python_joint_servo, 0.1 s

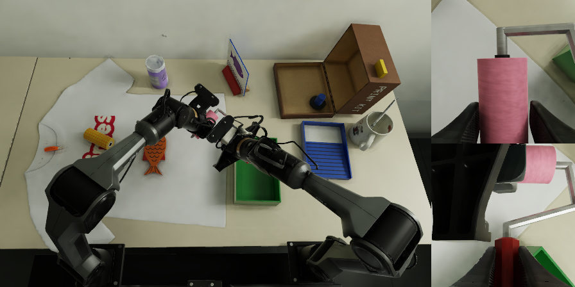R joints 42 87 -58 -14 29 3, 312 -62 147, 48 28 -83, 71 -68 18, 20. L joints -35 111 -87 -8 44 14, 381 8 128, 30 -30 -90, -70 -71 0, 44. Camera 2 -1 874, 39 -3 -92, -2 -100 3
right.servo_j([0.735, 1.513, -1.010, -0.249, 0.515, 0.048])
right.gripper.move(0.020)
left.servo_j([-0.613, 1.941, -1.526, -0.136, 0.772, 0.238])
left.gripper.move(0.044)

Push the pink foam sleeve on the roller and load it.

right.servo_j([0.729, 1.512, -1.010, -0.244, 0.510, 0.046])
right.gripper.move(0.005)
left.servo_j([-0.614, 1.937, -1.518, -0.135, 0.762, 0.248])
left.gripper.move(0.064)
